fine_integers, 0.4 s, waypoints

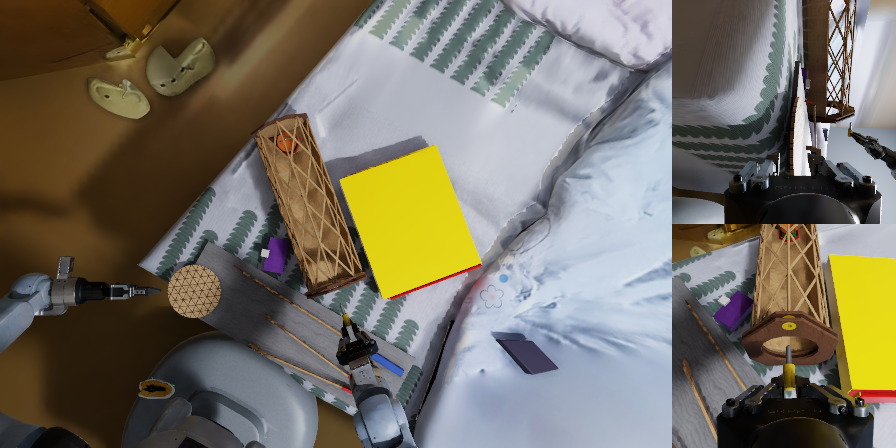R 439 -146 181, 36 42 -83, 76 -65 0, 13. L 251 321 43, 47 -86 -19, 9 -17 98, 33. Camera 570 -40 1460, 5 3 -100, 49 -87 0
43908,-14567,18137,-25381,-11761,-7664,1315,25104,32140,4259,17211,4372,3622,3297

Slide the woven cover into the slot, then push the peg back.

43899,-14553,18149,-25388,-11747,-7654,0,26426,29606,3710,17159,4358,3610,3078
